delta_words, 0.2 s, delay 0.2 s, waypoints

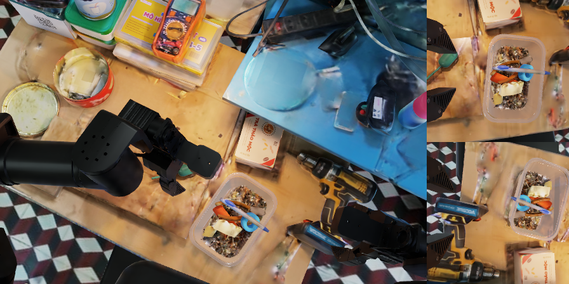R 269 922 39, -23 97 9, 35 0 94, 62. L -59 932 163, 18 98 -11, -51 0 -86, 52. Camera 1108, 0 97 25, 100 0 0

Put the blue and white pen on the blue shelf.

R right 0 tipaway 0 open 1 L right 52 down 22 near 16 cw 6 close 24
